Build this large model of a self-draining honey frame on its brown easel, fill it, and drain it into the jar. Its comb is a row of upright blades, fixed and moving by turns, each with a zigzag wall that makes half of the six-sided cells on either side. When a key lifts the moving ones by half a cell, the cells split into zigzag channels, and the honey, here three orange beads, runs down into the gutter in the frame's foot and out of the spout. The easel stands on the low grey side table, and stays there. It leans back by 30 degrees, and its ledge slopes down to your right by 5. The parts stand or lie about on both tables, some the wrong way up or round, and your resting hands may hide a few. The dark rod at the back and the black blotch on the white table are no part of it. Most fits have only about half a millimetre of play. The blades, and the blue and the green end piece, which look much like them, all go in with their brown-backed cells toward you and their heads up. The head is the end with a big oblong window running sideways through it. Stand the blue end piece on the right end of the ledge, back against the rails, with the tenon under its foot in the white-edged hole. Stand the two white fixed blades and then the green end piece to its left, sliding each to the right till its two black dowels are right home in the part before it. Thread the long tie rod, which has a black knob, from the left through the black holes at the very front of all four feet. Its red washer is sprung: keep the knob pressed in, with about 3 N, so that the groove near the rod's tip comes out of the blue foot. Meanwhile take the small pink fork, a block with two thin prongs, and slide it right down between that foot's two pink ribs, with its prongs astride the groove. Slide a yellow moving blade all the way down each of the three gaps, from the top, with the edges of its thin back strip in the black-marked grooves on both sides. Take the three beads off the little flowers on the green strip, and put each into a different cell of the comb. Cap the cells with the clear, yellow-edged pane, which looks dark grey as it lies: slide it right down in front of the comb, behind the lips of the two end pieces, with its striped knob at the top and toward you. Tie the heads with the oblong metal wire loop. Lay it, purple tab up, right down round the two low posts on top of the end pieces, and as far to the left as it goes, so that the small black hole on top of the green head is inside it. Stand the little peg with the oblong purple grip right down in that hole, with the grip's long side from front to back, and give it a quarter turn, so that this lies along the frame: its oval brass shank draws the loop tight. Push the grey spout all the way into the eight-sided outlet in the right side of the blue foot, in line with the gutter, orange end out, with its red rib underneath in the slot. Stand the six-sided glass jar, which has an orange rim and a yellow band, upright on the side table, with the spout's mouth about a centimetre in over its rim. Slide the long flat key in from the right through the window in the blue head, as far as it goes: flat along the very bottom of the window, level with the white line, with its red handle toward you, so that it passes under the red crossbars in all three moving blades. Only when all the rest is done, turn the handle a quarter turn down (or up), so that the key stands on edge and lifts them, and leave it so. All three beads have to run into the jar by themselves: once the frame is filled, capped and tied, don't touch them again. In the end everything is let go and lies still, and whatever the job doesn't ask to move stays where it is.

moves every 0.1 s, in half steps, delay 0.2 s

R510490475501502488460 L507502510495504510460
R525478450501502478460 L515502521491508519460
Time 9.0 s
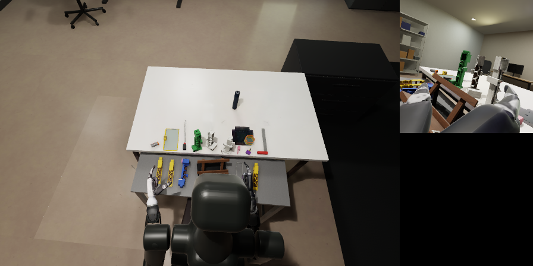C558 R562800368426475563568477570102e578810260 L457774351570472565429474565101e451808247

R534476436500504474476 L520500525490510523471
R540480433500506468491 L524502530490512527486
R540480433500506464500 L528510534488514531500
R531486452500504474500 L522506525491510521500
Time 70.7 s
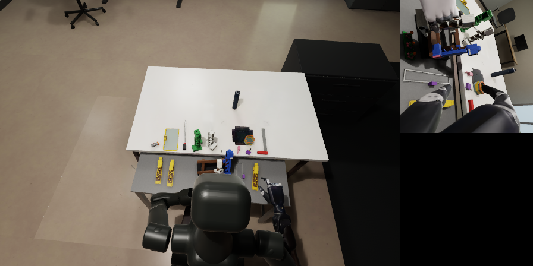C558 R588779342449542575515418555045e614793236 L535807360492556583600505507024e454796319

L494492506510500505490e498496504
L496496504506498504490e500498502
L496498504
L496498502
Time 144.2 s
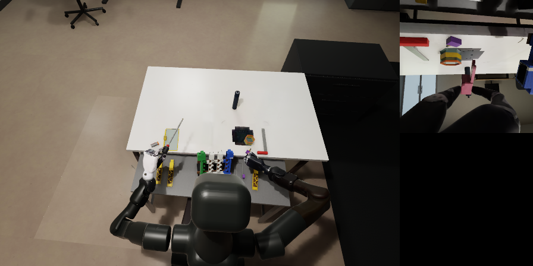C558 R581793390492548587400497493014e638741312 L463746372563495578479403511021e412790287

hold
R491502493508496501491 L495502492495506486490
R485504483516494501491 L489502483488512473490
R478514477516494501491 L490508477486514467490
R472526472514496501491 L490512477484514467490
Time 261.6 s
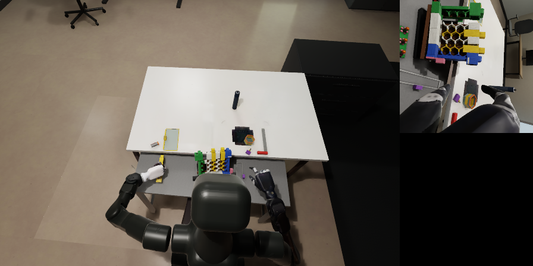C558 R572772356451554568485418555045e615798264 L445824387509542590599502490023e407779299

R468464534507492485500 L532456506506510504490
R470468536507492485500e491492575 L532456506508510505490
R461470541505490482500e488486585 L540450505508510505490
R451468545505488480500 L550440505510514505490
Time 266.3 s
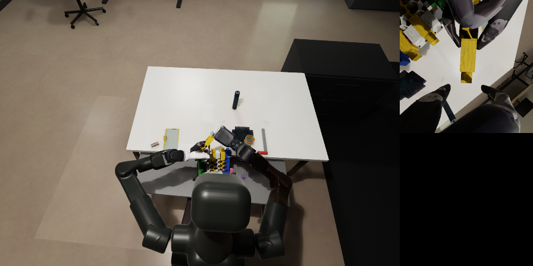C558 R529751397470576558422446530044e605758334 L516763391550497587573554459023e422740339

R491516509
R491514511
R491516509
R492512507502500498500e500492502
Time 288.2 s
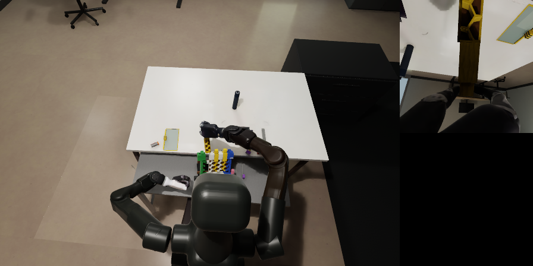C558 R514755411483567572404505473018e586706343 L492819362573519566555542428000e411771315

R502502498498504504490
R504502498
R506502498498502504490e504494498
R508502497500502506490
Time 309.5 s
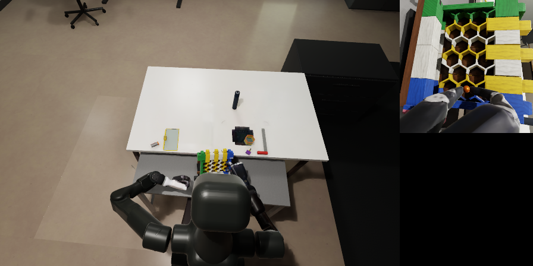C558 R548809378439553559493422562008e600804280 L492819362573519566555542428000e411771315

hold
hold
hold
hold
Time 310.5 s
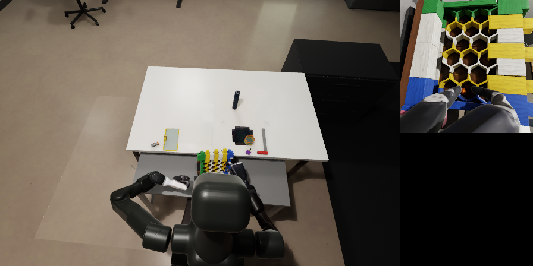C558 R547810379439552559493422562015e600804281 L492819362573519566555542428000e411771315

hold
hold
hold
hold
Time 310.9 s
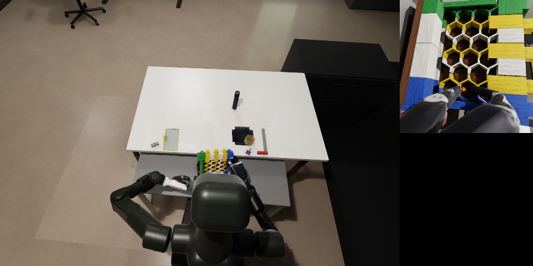C558 R547810379438552559493422562015e600804281 L492819362573519566555542428000e411771315

hold
R507490489
R512480475498502500500
R513482451492504505500
R514496433487508509500
R511514423477510514500
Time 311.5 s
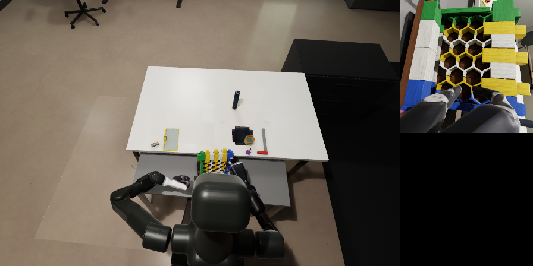C558 R548805375438552559494422562016e600805277 L492819362573519566555542428000e411771315

R509524419469510520500
R506520445479508515500
R505526450479508515500e457512435
R506534443471510520500e447512427
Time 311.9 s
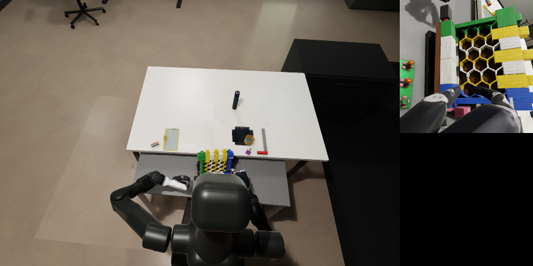C558 R549808362436554555505432573016e599806265 L492819362573519566555542428000e411771315

R496536438468510524500
R494544440464508527500
R501546456466510524500e449504451
R502550466468510524500e441506460
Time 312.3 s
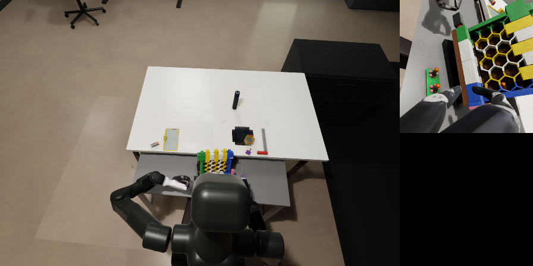C558 R550814353431556547518450585016e592808254 L492819362573519566555542428000e411771315

R490548475468508528500
R489548483470506526500
R497530492481504515500e458504495
R494524502489502509500e452506501
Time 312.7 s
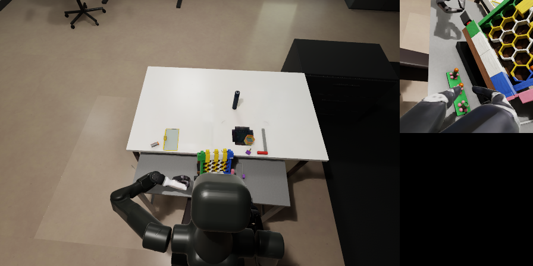C558 R550823348425553539529473592016e584808249 L492819362573519566555542428000e411771315

R483520509493502511500
R479518509493502509500
R489514509494502506500
R491510509496500506500e469504510
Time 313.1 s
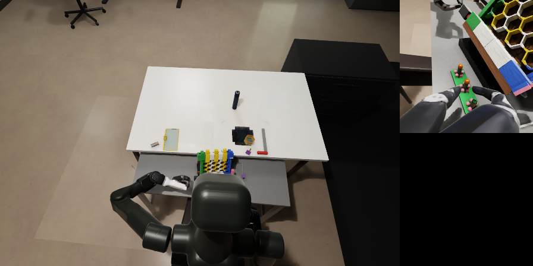C558 R549828348423552536531482593016e578809250 L492819362573519566555542428000e411771315

R493512509e465504510
R487510509496500506500
R485510509494500506500
R494506506
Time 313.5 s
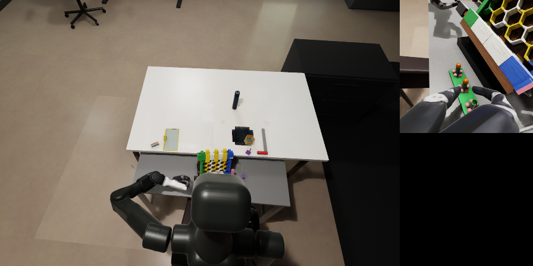C558 R547830350421550535532485594016e574810251 L492819362573519566555542428000e411771315

R498502504
hold
hold
hold
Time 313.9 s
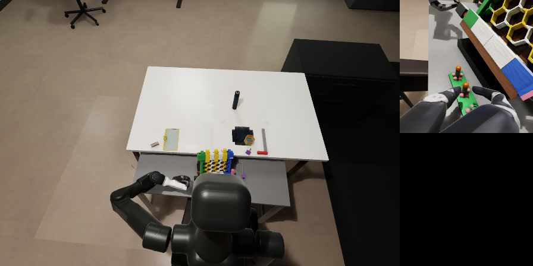C558 R546831351420550535532487594016e572810253 L492819362573519566555542428000e411771315

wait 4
R494504502
R488506505
R484506505
R484504507
R488504505
R490504505
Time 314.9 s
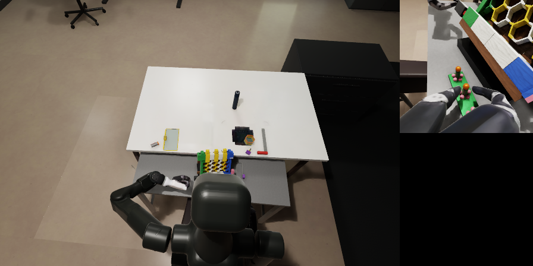C558 R544832351420549534533488594016e571810253 L492819362573519566555542428000e411771315

R490504505
R492502503e484500503
R494498502e486500501
R496498500502500500481
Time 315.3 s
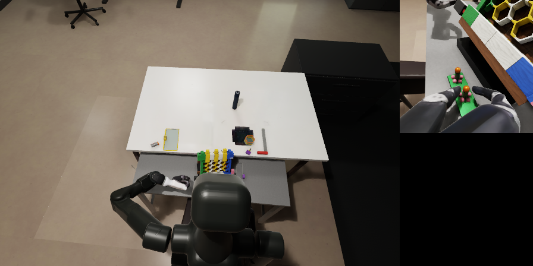C558 R543833352420550534533488594016e570810254 L492819362573519566555542428000e411771315

R498500500502500500481
hold
hold
hold
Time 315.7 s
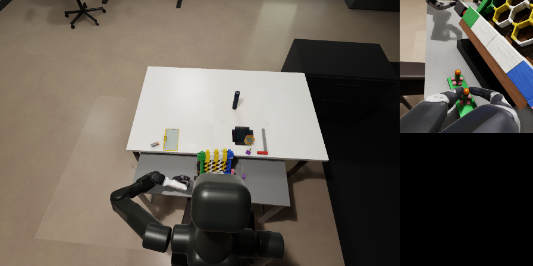C558 R542833352420549535533487594007e568810254 L492819362573519566555542428000e411771315

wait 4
R500492500
R500486500
R497480492498498500498
R497478486
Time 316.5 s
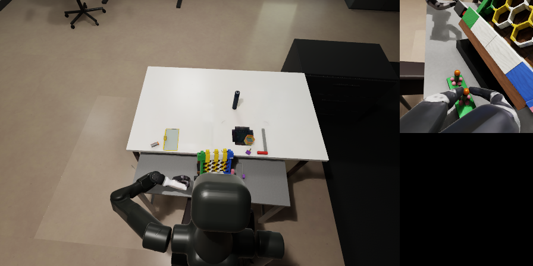C558 R542832352420549535533486593007e568810254 L492819362573519566555542428000e411771315

R497484490
R498496494
R498502496
hold
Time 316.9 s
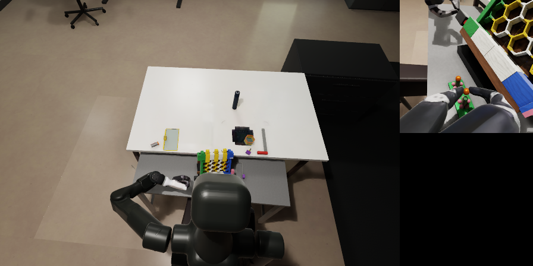C558 R542828351420549535532486594007e568810254 L492819362573519566555542428000e411771315

hold
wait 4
R501456516509498491498
R500410532517496483498
R497386546529494480498
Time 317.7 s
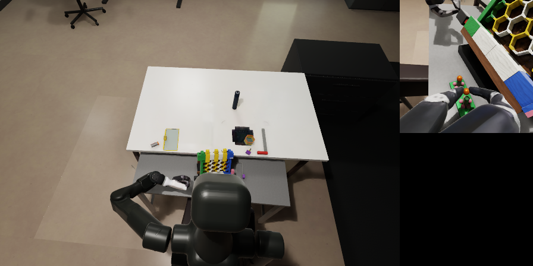C558 R542827351421552534532486594007e568810255 L492819362573519566555542428000e411771315

R494384555535492478498
R494404553534492476498e492502563
R491412551536490475498e490500559
R483430545535490480498
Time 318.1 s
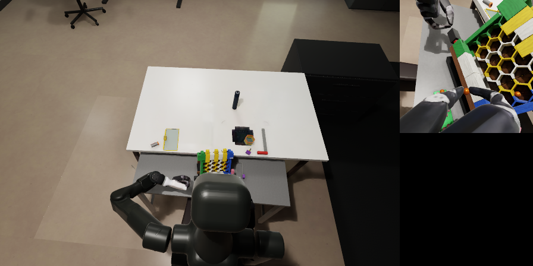C558 R542808360429557541523464590007e569811263 L492819362573519566555542428000e411771315

R481444543533490480498
R483464539533490480498
R484476535533490478498
R484498529531490478498
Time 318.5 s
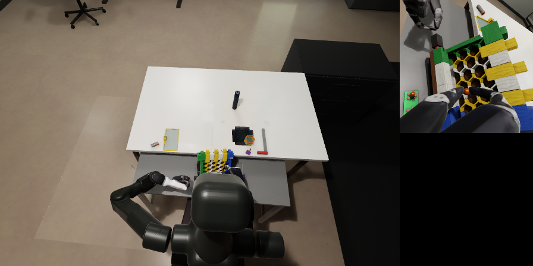C558 R539797368434556550511441580007e570811271 L492819362573519566555542428000e411771315

R482510527533488478498
R489528521521492485498
R499536516509496491498
R503532512504498494498e526498506
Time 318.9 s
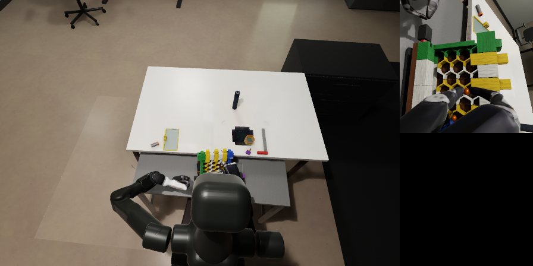C558 R535798373438553558498425566007e573810274 L492819362573519566555542428000e411771315

R501526508504496496498e527498508
R505518508504498496498
R507516508504500496498
R501512508
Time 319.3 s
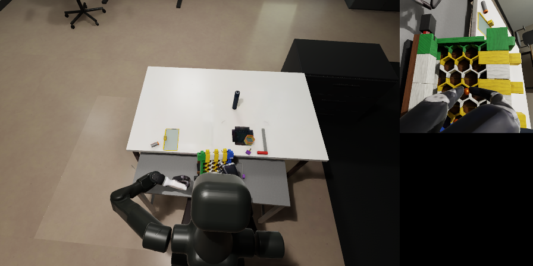C558 R535803374439553558495424565007e576810274 L492819362573519566555542428000e411771315

R498514506504498498498
R498514506e521498509
R500510504e521496509
R506504506
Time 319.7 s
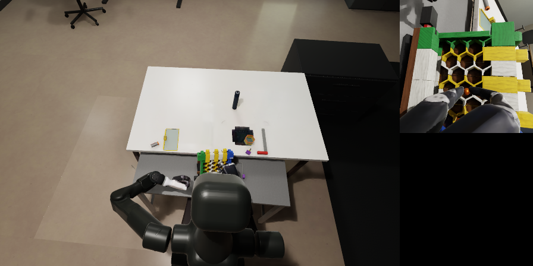C558 R534806375439552559494422563007e577810275 L492819362573519566555542428000e411771315

R506498506
R502498504
R502498502
R504496502
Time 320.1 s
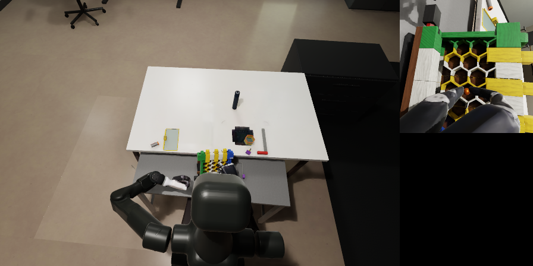C558 R534807375439553559493422563007e579810275 L492819362573519566555542428000e411771315

hold
hold
hold
hold
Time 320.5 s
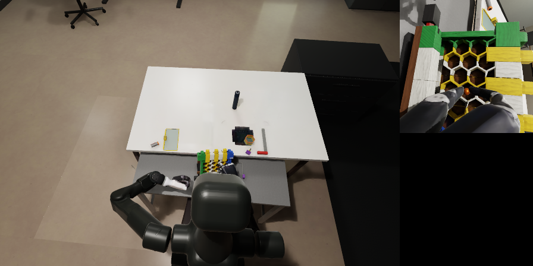C558 R534807375439553559493422563007e579810276 L492819362573519566555542428000e411771315

R498502506
R497504512502498502498
R497502510
R497504508
R497506508
R498506506
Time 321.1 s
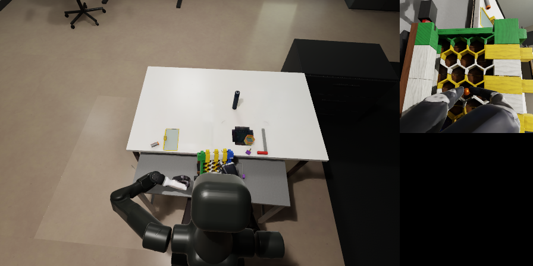C558 R534807377438552559494422562007e580810277 L492819362573519566555542428000e411771315

hold
hold
hold
hold
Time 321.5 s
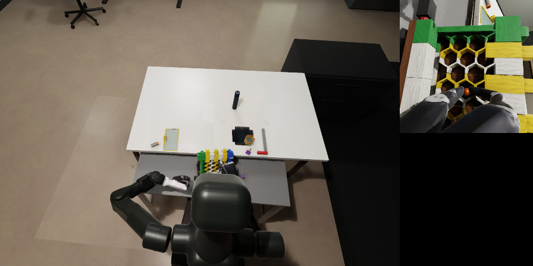C558 R535808378438552559494422562007e580809278 L492819362573519566555542428000e411771315

R498500500500500500520
R498500500500500500520
R498500500500500500510
R498500500500500500507
R498500500500500500506
R498498502500500500506
